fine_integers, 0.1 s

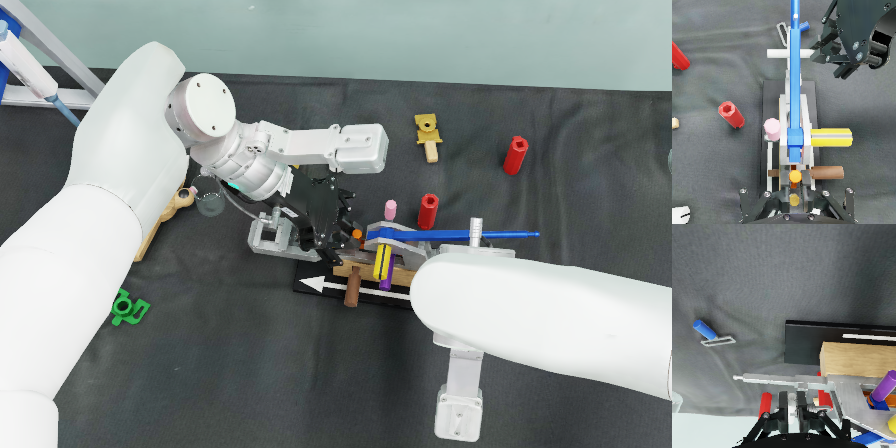R 510 -75 105, 44 -11 -89, 6 99 -9, 8. L 556 63 99, -6 -63 -77, -100 9 0, 11. Camera 141 45 955, 45 4 -89, 8 -100 0
51023,-7466,10543,507,26788,-1457,790,55587,6274,9859,17264,-18920,6155,1051

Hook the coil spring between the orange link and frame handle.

51408,-7239,10543,513,26784,-1444,0,55574,6264,9842,17262,-18904,6164,0
